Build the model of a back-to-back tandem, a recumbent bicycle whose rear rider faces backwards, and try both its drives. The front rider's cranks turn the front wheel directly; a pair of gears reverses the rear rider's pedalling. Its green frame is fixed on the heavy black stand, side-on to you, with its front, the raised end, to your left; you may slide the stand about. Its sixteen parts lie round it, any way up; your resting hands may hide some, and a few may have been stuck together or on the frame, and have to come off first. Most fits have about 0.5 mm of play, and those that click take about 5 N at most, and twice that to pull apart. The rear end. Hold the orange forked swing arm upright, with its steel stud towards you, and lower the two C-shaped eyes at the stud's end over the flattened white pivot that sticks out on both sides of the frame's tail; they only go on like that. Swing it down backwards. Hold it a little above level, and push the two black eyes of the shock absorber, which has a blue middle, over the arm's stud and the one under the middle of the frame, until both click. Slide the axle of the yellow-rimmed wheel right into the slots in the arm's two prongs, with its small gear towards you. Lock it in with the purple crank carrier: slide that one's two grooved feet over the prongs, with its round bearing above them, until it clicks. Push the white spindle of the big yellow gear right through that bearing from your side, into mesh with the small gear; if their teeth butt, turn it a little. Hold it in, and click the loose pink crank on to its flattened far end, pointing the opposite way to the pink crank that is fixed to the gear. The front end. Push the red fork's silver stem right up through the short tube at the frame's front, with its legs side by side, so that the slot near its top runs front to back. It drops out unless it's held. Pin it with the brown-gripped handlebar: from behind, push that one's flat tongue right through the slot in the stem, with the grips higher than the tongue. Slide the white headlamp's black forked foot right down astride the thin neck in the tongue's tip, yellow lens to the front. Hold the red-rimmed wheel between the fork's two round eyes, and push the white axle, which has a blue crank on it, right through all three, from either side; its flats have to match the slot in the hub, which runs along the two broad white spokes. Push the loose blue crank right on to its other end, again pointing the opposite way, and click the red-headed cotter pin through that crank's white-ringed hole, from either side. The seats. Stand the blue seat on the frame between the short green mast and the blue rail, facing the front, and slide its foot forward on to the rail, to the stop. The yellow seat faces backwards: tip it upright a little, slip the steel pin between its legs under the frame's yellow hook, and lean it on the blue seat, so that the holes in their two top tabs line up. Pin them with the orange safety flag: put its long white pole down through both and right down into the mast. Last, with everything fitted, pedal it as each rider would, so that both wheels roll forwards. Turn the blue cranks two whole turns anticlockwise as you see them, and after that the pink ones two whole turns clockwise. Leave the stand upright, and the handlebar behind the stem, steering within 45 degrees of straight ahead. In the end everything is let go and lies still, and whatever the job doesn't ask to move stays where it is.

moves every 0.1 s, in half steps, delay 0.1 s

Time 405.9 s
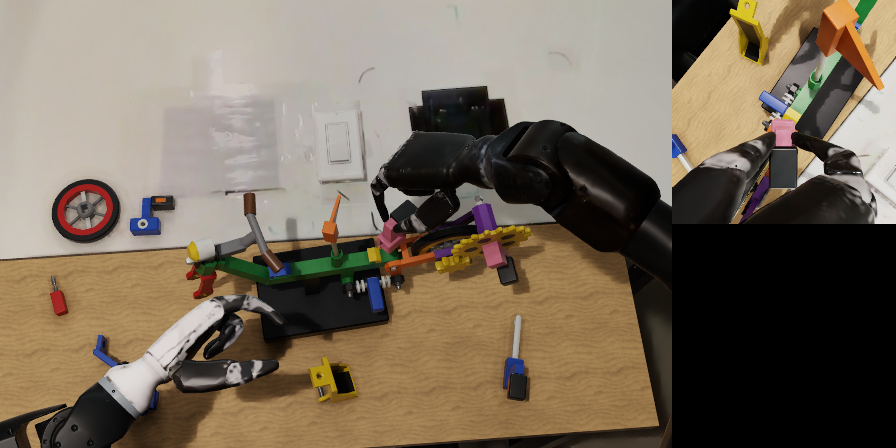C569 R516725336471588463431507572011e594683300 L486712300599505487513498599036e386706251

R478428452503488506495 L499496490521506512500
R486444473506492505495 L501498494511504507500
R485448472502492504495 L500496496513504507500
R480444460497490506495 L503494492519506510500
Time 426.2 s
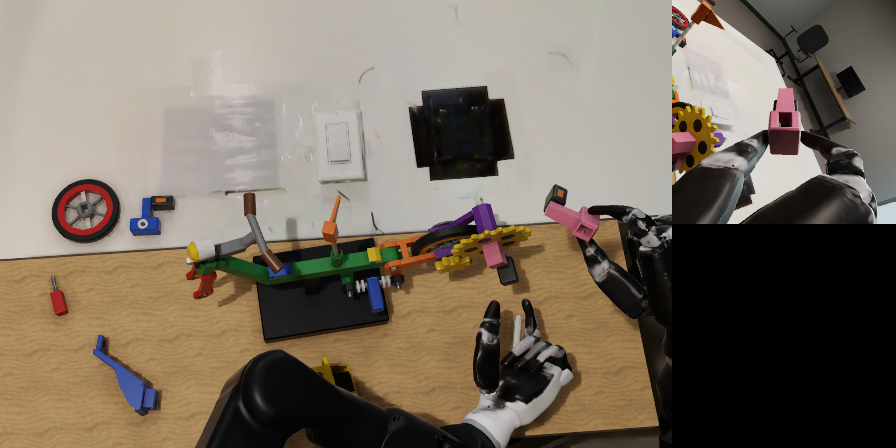C569 R564697327425514565530420552022e602755246 L554746319494477597585549517040e484714286

hold
hold
L499496514
L496494526502500498500
L495492528
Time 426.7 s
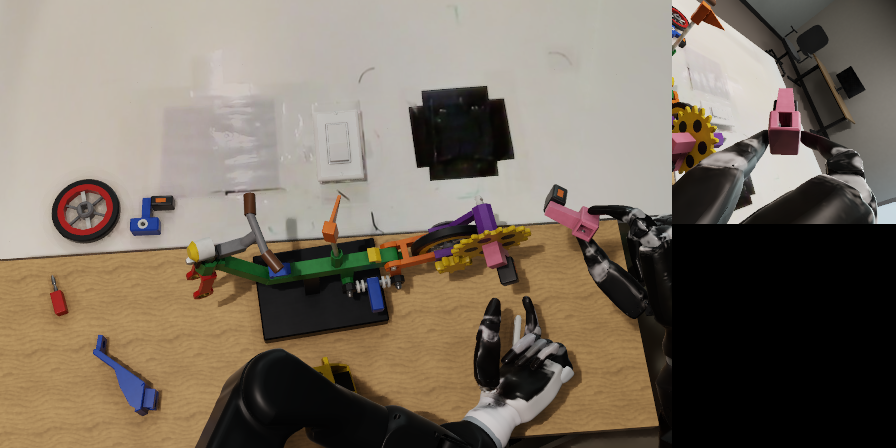C569 R564697327425514565530420552022e602755246 L555745321494477597586549517040e485712286

L496494524e509464509
L496494524e511458507
L500486520
L500490516
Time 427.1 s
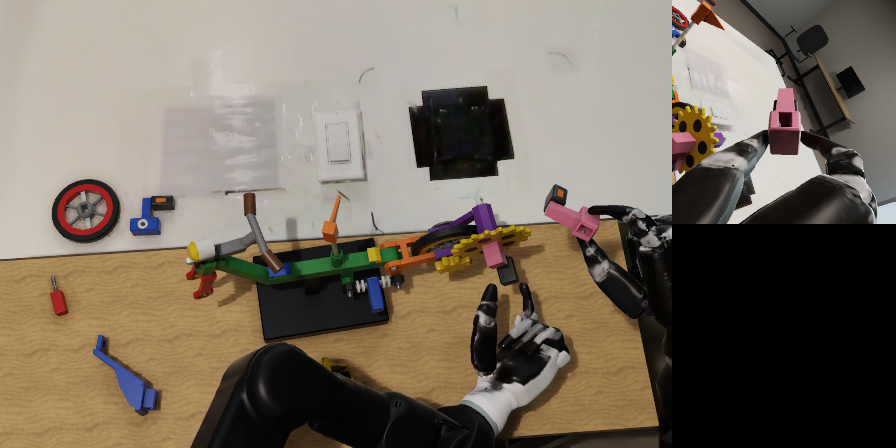C569 R564697327425514565530420552022e601755246 L553745325494476597586548517040e485708287

L499496516
L497496516e504478504
L497496512e506478503
L499494508502502500460
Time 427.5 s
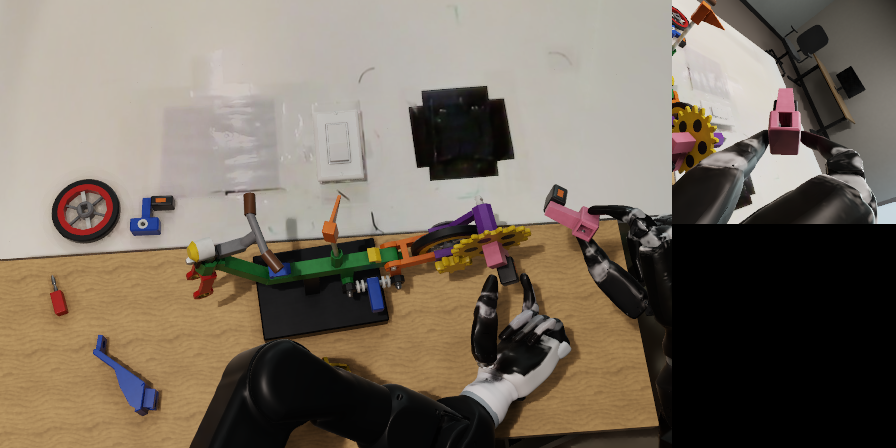C569 R564697327425514565530420552022e601755246 L553744328494476597586548517040e486706287

L500498504500500500460
L500500502500500500483
L500500500500500500483
L500500500500500500483
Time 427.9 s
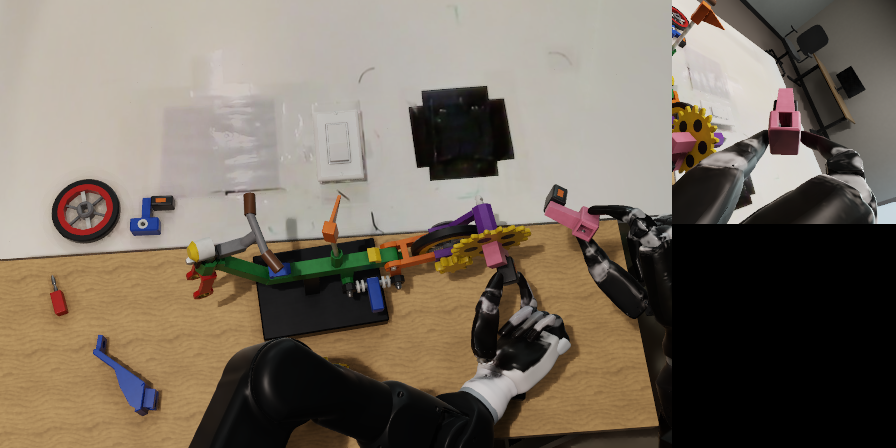C569 R564697327425514565530420552022e601755247 L553743328494476597586548517022e486705288

hold
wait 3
R510496523497500506490 L514484503
R522494544495502512490 L528468507
R531486559495502516490 L522458506
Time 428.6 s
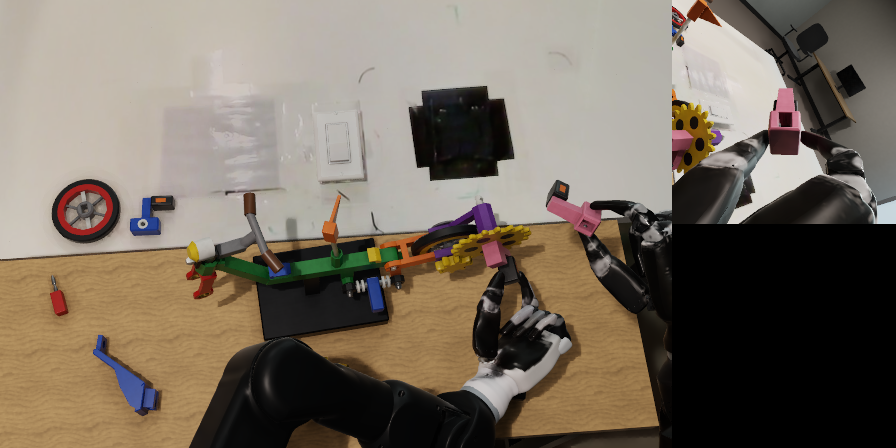C569 R566698331425514565532422554022e601754249 L555742328494476597586548517022e487703287

R532480563496502518490 L512454505
R532480563496504518490 L506458501e512450501
R532476563496504520490 L496462498e508448503
R532474565498504522490 L490458497
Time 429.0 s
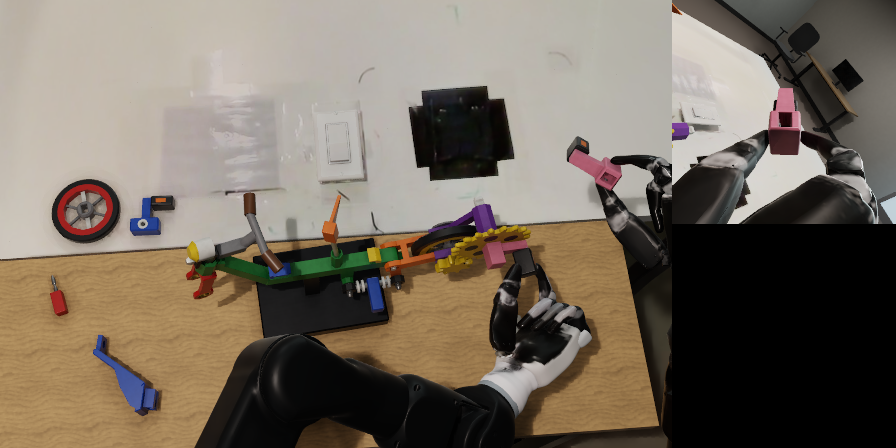C569 R573696343425509566542429557022e599752257 L558735328494477597586548516022e489696288

R534472565498504522490 L484462499
R520480542499502514490 L486476501
R520478542500502516490 L480482500
R529478555498502522490 L472484497e487466505
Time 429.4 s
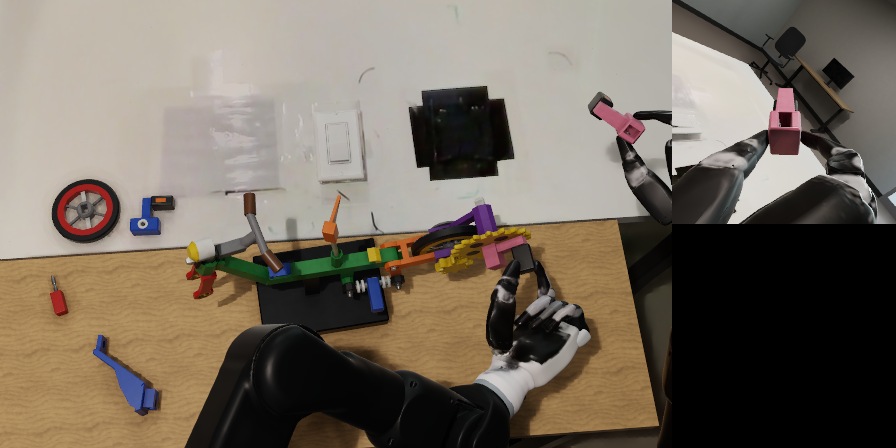C569 R578694353427503568550435557022e597749265 L556730327495476597586548516022e488691289

R534476565496504524490 L464484497e485462507
R520476542500502516490 L474488498
R520474540500502518490 L474496498
R529476553498504522490 L468506495
